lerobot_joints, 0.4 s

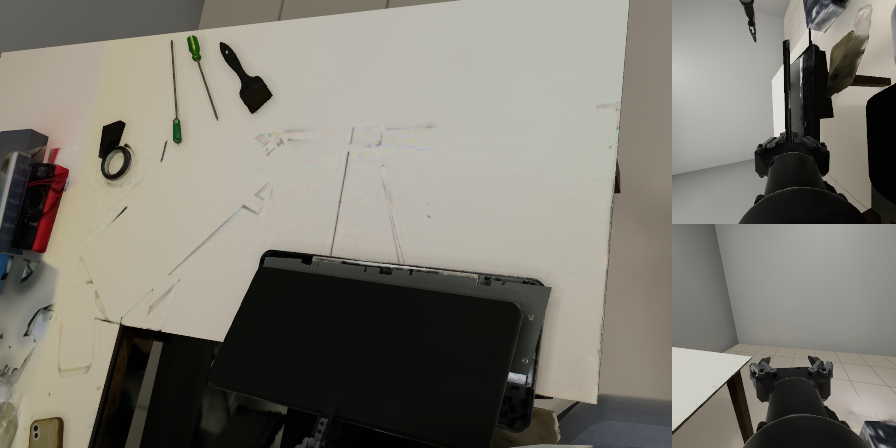R joints -75 78 29 116 12 -25 -7, 542 -201 133, 96 16 -23, 16 -99 0, 90. L joints 156 -70 -55 -117 66 -14 -46, 118 372 99, 94 -11 -33, -32 4 -95, 13. Camera 129 -18 884, 25 45 -85, 10 -89 -45
{"right_j1.pos": -75.1, "right_j2.pos": 77.8, "right_j3.pos": 29.2, "right_j4.pos": 116.3, "right_j5.pos": 11.9, "right_j6.pos": -24.6, "right_j7.pos": -7.3, "right_grip.pos": 100, "left_j1.pos": 156.5, "left_j2.pos": -70.2, "left_j3.pos": -55.4, "left_j4.pos": -116.7, "left_j5.pos": 65.8, "left_j6.pos": -13.8, "left_j7.pos": -45.5, "left_grip.pos": 14}

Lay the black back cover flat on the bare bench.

{"right_j1.pos": -75.1, "right_j2.pos": 77.8, "right_j3.pos": 29.2, "right_j4.pos": 116.3, "right_j5.pos": 11.9, "right_j6.pos": -24.6, "right_j7.pos": -7.3, "right_grip.pos": 100, "left_j1.pos": 157.1, "left_j2.pos": -70.2, "left_j3.pos": -56.2, "left_j4.pos": -117.8, "left_j5.pos": 65.6, "left_j6.pos": -14.2, "left_j7.pos": -45.9, "left_grip.pos": 0}
